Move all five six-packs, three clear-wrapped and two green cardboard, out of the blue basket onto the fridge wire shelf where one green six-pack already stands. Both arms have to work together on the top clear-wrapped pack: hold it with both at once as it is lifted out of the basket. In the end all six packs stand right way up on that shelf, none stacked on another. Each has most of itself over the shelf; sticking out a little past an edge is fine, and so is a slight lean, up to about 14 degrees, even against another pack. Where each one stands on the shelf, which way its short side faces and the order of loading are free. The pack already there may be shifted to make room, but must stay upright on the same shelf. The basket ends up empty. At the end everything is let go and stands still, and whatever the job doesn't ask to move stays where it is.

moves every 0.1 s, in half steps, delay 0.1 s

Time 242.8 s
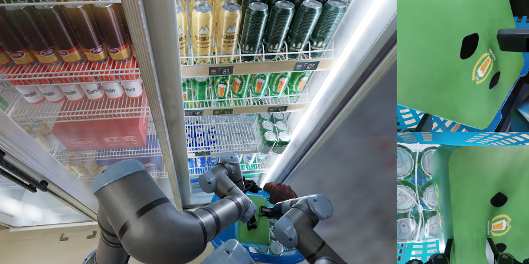C553 R573735313472595517406470514041 L551739302522573435550435444088

R517504494 L550486496498494488500
R515504494 L547486495498496490500
R511504494 L544486497499498492500
R511506494 L543488495500500494500
R509506495499500503500 L541488495502500493500
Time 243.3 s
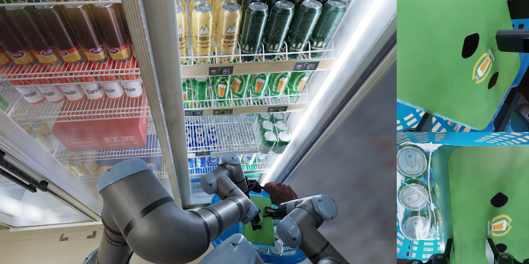C553 R578735313474595517405472514041 L556739301527571435550432446088

R509506495 L539490496502500493500
R507506495498500501500 L538490494502500493500
R505506496 L537490495500500494500
R503504497 L535488496
R499504496 L528488496
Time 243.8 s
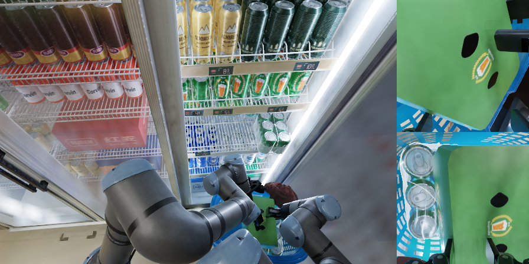C553 R581735312475595517405473514041 L559739301527572436550432446088

R499506496 L526490497
R497508497 L526492497
R497508497 L525492497
R497508497 L525494497
R494508496 L524494495
